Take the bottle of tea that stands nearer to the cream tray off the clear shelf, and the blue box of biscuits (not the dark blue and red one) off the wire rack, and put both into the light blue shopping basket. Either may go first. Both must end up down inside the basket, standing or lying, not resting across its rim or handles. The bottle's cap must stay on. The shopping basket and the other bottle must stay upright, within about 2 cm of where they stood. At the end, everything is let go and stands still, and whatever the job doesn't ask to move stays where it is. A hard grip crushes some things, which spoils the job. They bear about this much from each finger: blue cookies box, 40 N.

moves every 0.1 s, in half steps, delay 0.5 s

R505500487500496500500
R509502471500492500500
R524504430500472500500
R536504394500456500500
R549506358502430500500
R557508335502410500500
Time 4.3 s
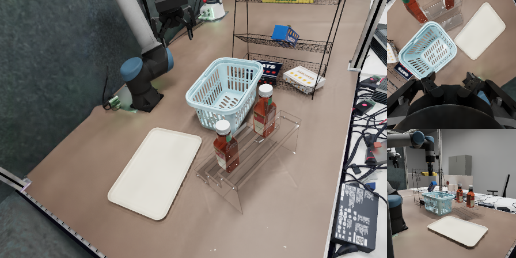C547 R470589439499600498405498470085

R559508327502396500500
R560510325502388500500
R558510331502384500500
R557510337502384500500
R554510340502382500500
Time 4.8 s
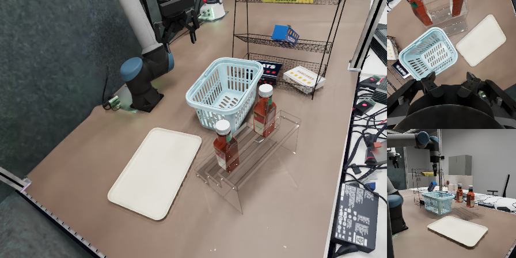C547 R474589430499600498409498458085

R553510344502382500500
R553510344502382500500
R553510342502382500500
R558514333502382500500
R560518323502384500500
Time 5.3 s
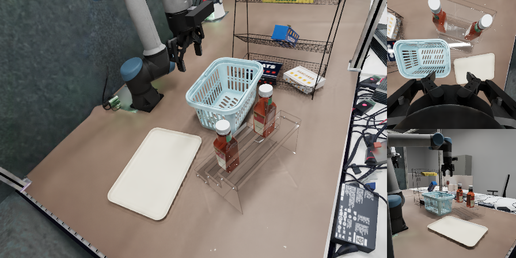C547 R482590405500600498445498416085

R559536327502388500500
R556554333502390500500
R544562369502412500500
R531564403502430500500
R520550439500456500500
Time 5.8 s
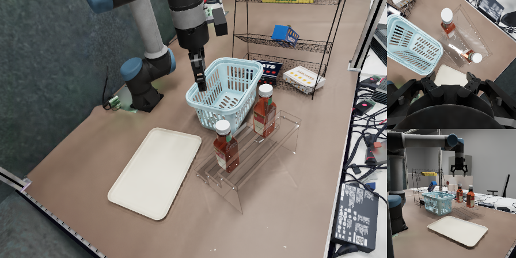C547 R490591382500600499504499400085

R511534466500474500500
R504520483500486500500
R501512490500494500500
R499508496
R499506496
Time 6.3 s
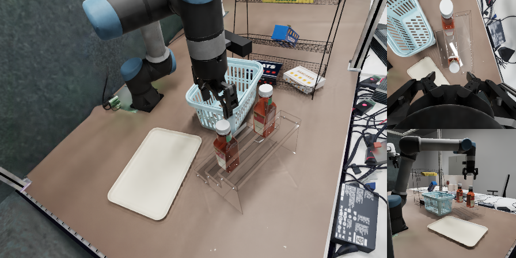C547 R499598357500600500558500418085

R499504498
R498504500
hold
hold
hold
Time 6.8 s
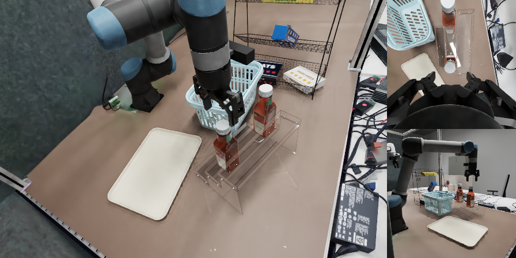C547 R500601354501600500565499424085

hold
R501512504
R502522507
R505552514
R508580518
R508588517
R507590514
R506574510
R504560507
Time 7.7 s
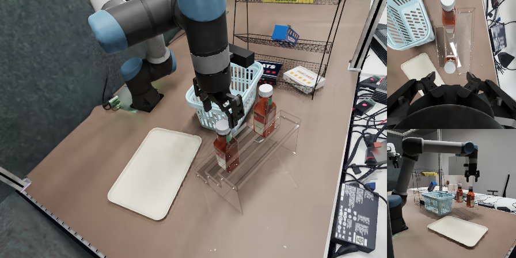C547 R500603354500600500565500424085

R503540505
R503526505
R503512503500498500460
R503504503500498500460
R503500503500498500460
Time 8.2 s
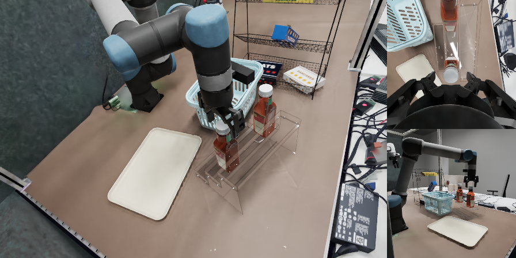C547 R500615355500600500564500423085

R503500503
R503500503500500500460
R503500503500500500460
R502500500500500500460
R502500500500500500460
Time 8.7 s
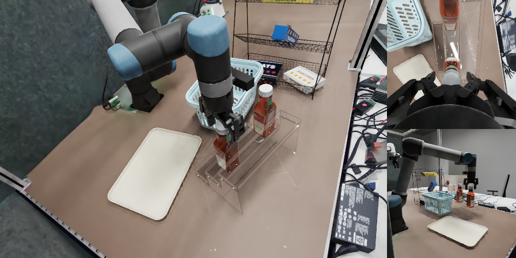C547 R500619356500600500565500424081

R500500500500500500460
R500500500500500500462
R500500500500500500462
R500486500500500500462
R500472500
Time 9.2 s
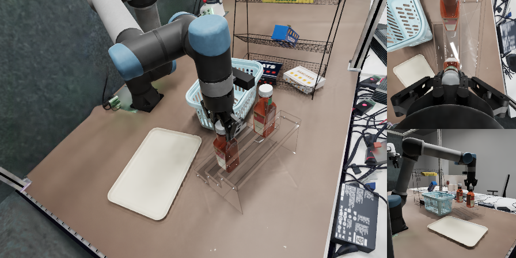C547 R501619356500600500565500424039

R500434500
R499398498
R499356510500498500490
R499322520498494500490
R498326557498490500490
R497340592498488500490
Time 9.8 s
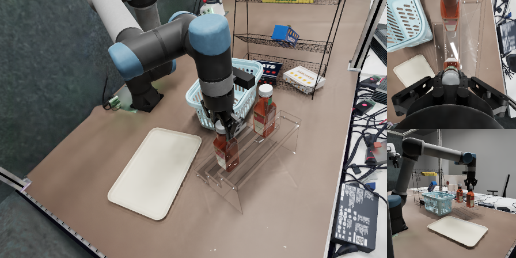C547 R501619356500600500565500424038

R496378637498484500490
R494414674498482500490
R494446699499480498490
R494468715499480498490
R492482723499480498490
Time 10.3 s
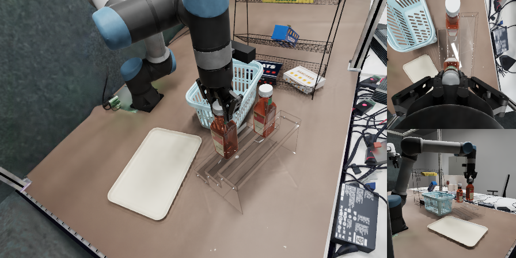C547 R501600359500600501567501425038

R493488727498480500490
R493500719498482500490
R494512709498482500490
R493544672498486500490
R494572637498488500490
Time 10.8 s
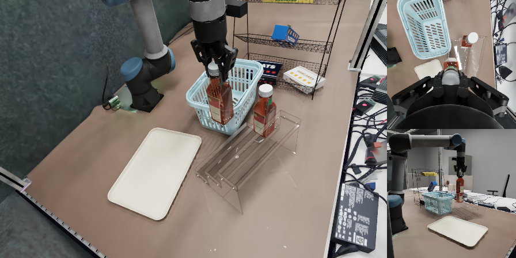C547 R501588381500600501573501431038

R493578591499490498490
R496576557499494498490
R496554530
R498532514
R499514506
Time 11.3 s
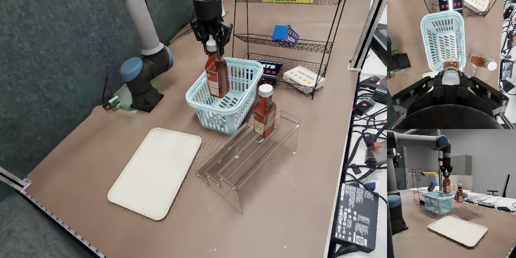C547 R500590416500600501580501439038

R500504502
hold
R500496500
R500496500
R500496500
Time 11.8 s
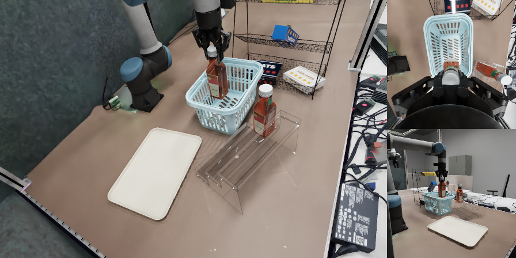C547 R500600425500600501582501442038

hold
hold
hold
hold
hold
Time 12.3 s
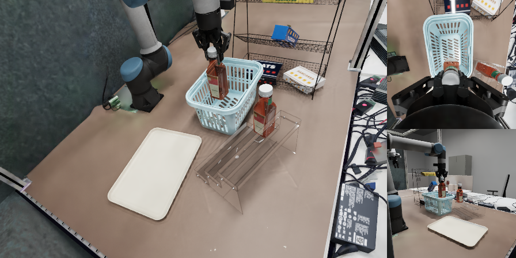C547 R500601425500600501582500442038

R500516500
R500532500
R500580500
R500624500
R500656500
R500678500
R498666500
R498648500
R498614501
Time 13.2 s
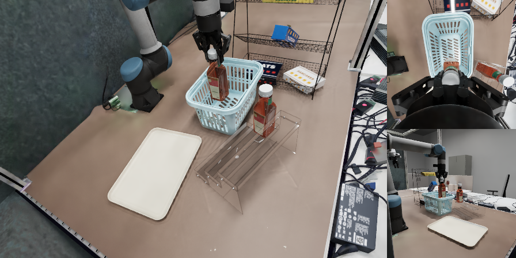C547 R500604425501600500582499442038

R498586501
R498564500
R500552500
R500536500
R500524500
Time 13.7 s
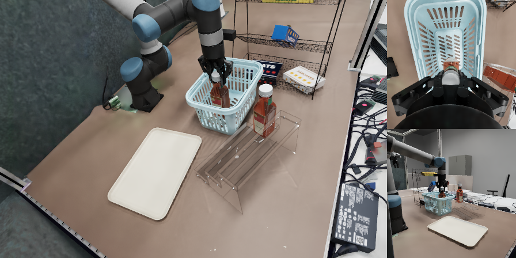C547 R500627425501600500581499442038

R500516500
R498510500
R498506500
R498504500
hold
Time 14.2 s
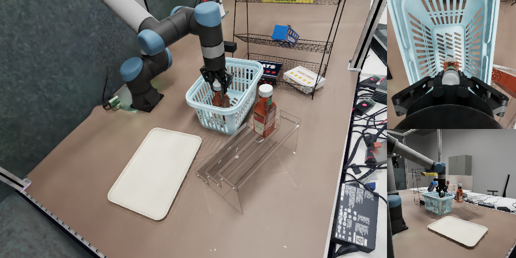C547 R500637425501600500581499442038

hold
R500500500500500500540
R500500500500500500540
R500484500500500500540
R500470500500500500540
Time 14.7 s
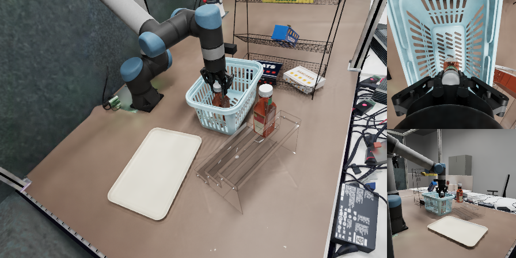C547 R500638425501600500582500442038

R500428500500500500540
R502388500502500499531
R518348509513500489515
R534320519525500482507
R572322539541500469507
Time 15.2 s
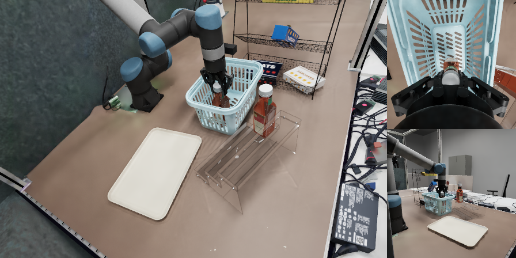C547 R500638425500600501582500442046

R605330558554500460500
R642362576561500456500
R667392589566500453500
R686418597566500453500
R695436602565500455500
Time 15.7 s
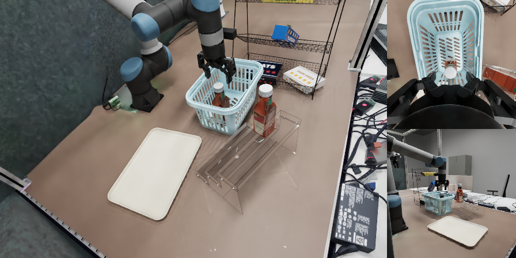C547 R502622426504600506582500442083

R700450607563500456500
R701458610560500458500
R683484613553500464500
R665506613545500468500
R625522598533500476500
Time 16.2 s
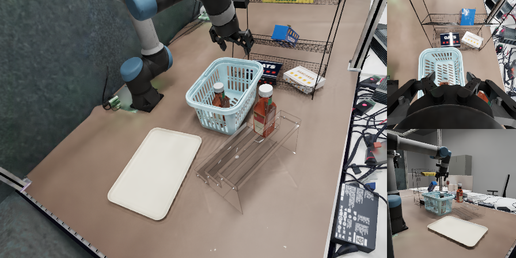C547 R519604435523592532582500442085

R591530581523498483500
R556524556515498489500
R532518537510498494500
R517510523
R509506513
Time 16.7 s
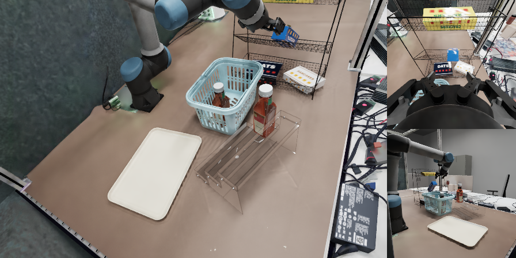C547 R551599452542569559581500442085

R504504509
R502504507
R500502506
R499502504
hold
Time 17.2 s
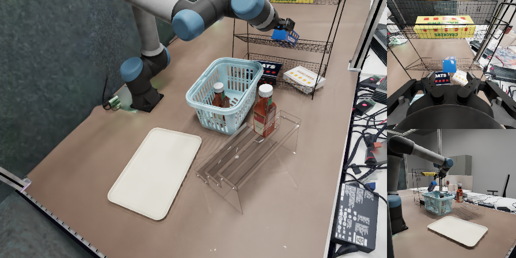C547 R559602460546562564581499442085

hold
hold
hold
R504506507
R508512517
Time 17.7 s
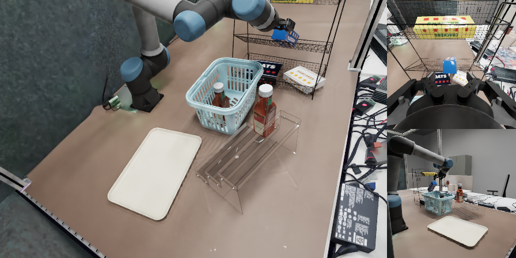C547 R560602461546561565582500442085

R521530540500504500500
R531548564500506500500
R540562576500506500500
R548570585
R548568578
R544562569
R538552553
R531542541
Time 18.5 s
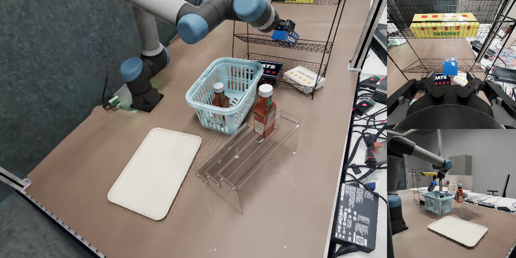C547 R562605465546561564581500441085

R520528528
R512518518
R503506505498502501460
R497498495498502501460
R494494490498502501460
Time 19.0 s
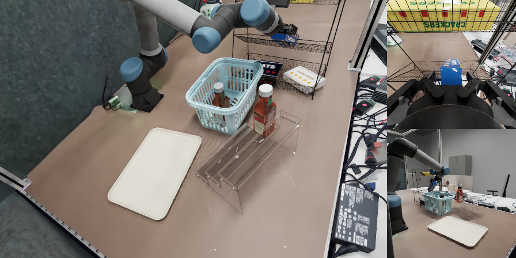C547 R568615476547561564580500440085

R494490490
R496490491500500500460
R496492493500500500460
R498492493500500498460
R500492494500500498460
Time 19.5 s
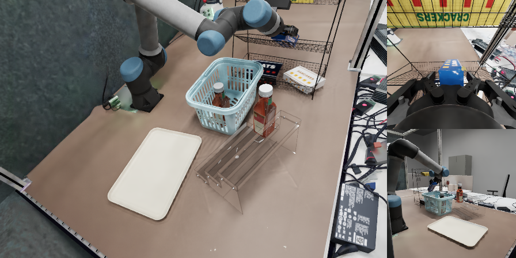C547 R570617479547561563580500440085

R500492494499500498460
R501494496
R501494496
R500496498
hold
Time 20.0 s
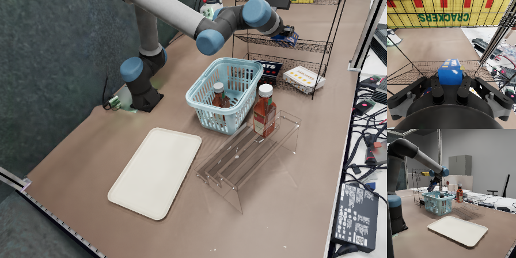C547 R569617478547562563580501440051

hold
hold
hold
hold
R499488498
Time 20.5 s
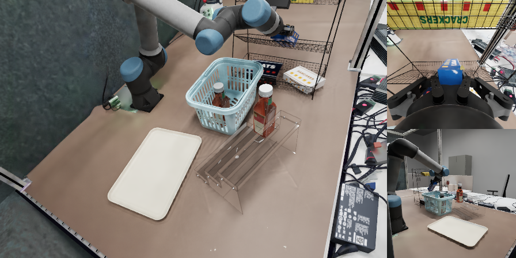C547 R569616478547561563580500440051

R495474495
R486448482
R475428469
R455400441
R439378418
R419366397500500502490
R407362381497500503490
R383380383481500516490
R365400391466500526490
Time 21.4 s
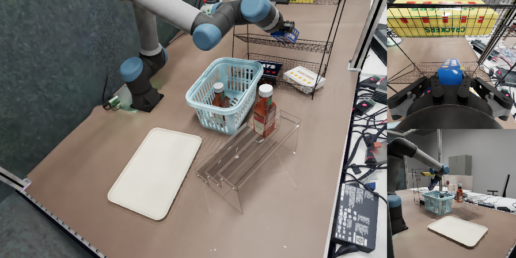C547 R568611476548562563580499440051

R334438414446500542490
R308472436433500553490
R295506455423500559490
R292532467418500563490
R322566477423502559490
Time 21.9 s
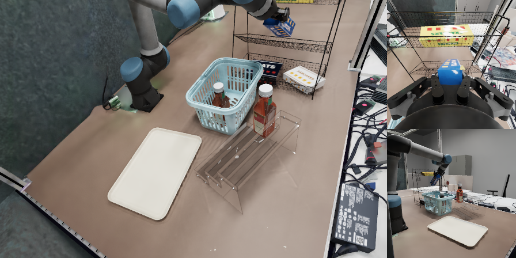C547 R556592460546564561580499440051

R354592483428502554490
R402596489446500542490
R437590494461500529490
R466566497477500519490
R481544501487500511490
